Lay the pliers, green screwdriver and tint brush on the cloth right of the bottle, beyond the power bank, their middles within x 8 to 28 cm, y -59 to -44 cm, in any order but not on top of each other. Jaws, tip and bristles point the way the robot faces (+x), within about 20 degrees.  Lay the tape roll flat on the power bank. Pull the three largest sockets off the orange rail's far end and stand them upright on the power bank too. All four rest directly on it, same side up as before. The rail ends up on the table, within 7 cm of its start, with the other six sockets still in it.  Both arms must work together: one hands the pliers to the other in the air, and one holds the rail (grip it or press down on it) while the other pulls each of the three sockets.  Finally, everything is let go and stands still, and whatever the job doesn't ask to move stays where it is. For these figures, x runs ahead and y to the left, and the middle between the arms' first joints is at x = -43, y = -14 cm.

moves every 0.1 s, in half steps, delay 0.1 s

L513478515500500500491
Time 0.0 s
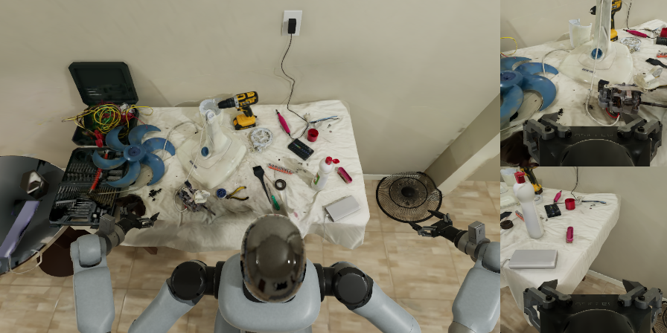C559 R660782360463559572590504543102e633751236 L397780369531558576592503460102e397746228

L524458530500500500491
L541436545502502502479e460464532
L545428551502502502484e454428533
L540440541500502502481
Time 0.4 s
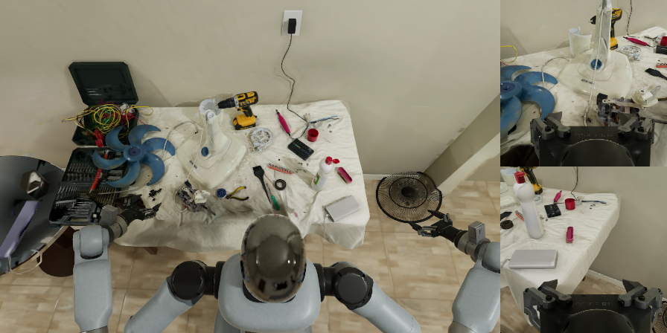C559 R660782360463559572590504543102e633751236 L404768377531557576592502461082e392741232

L530454532498502502489
L517476517498500502493e485450513
L506496504e496474502
hold
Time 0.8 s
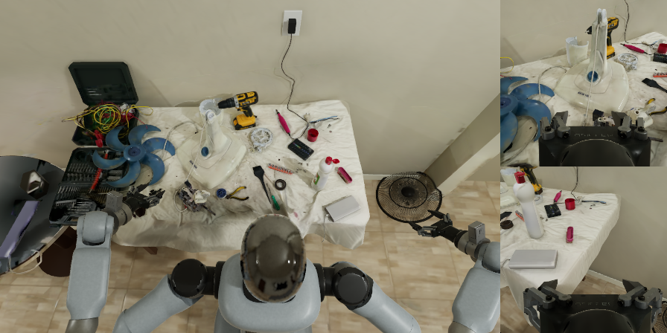C559 R660782360463559572590504543102e633751236 L408762381531558575592502460071e387732236

hold
L504500502502502500500e498500502
L519504511500506496500e489504513
L543512523498512492500e476510533
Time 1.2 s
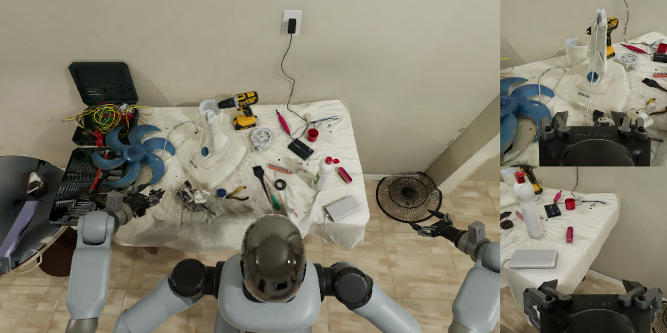C559 R660782360463559572590504543102e633751236 L409763382533557575591502459071e385732238

L566516536499518490500e465514554
L585520543499522488500e458516570
L603522546497526486500e453516585
L619524545495530486500e452512603
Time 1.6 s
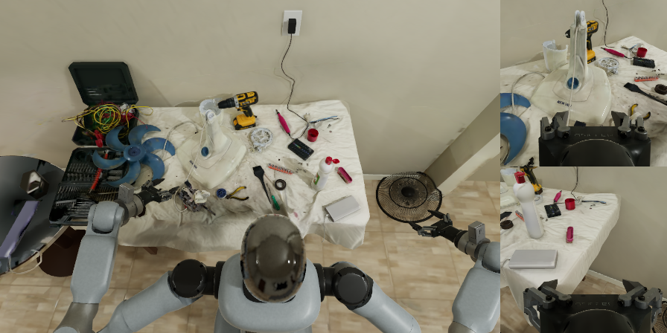C559 R660782360463559572590504543102e633751236 L426766390549555568583494445071e378734252

L632528542493534488500e455506617
L642532535491538491500e460496632
L649534525490538495500e467486642
L647538513488538499500e481474647
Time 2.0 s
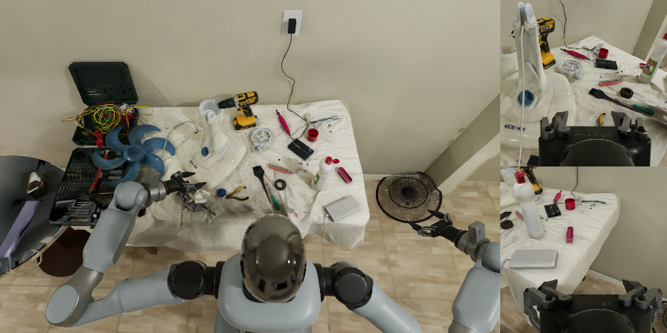C559 R660782360463559572590504543102e633751236 L456772397568554549566485426071e371733278

L642546501488540505500e493460652
L629554492487538511500e509446653
L615560483487536517500e523434648
L589568479487532523500e539416641
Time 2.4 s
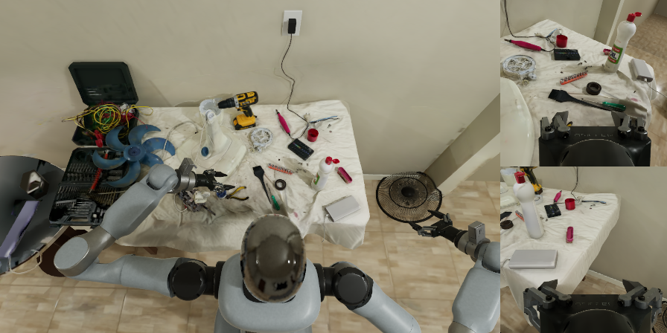C559 R660782360463559572590504543102e633751236 L484783395574563523544481412071e372723308

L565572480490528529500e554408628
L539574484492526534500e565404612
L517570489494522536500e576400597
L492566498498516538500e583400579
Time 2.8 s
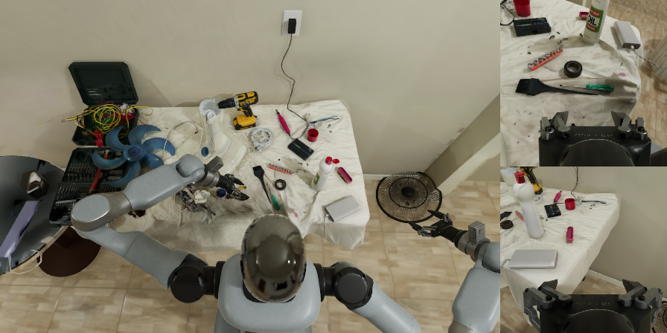C559 R660782360463559572590504543102e633751236 L494797390561579505530483406071e384704331

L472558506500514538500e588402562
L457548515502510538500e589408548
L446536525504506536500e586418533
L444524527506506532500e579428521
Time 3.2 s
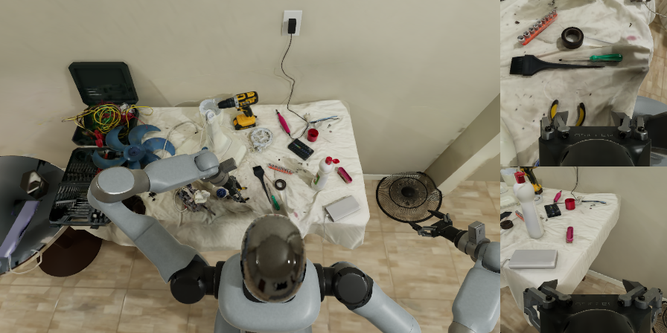C559 R660782360463559572590504543102e633751236 L487807392538592501526491404071e401686343

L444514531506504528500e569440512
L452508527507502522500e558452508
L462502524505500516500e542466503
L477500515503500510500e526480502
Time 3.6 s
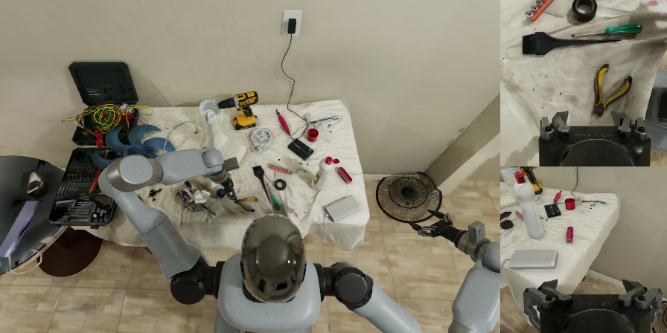C559 R660782360463559572590504543102e633751236 L477810397523597504524499403071e412676345

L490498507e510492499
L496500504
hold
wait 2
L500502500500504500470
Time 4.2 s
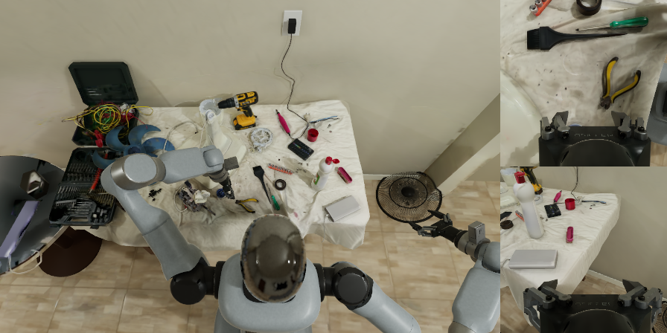C559 R660782360463559572590504543102e633751236 L476809397521598505524500403071e415674345

L502504496502508498470
L504506492500510498479e528482502
L505508488498510498494e534480502
L502504494500510500500
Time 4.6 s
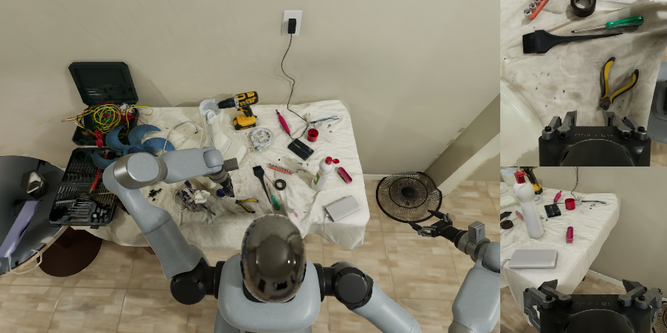C559 R660782360463559572590504543102e633751236 L477810396523597504518500402041e417673346

L502504496500510498500
L504504494500510498500
L504508492500510498500
L504508492500510498500
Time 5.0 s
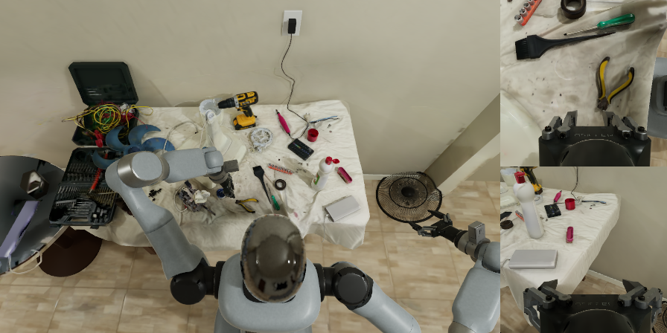C559 R660782360463559572590504543102e633751236 L478811396524597504510501401041e419672346

L505508490498510498500e508500504
L505506488498510496500e508500504
L502506492498510498500
L502506492498510498500
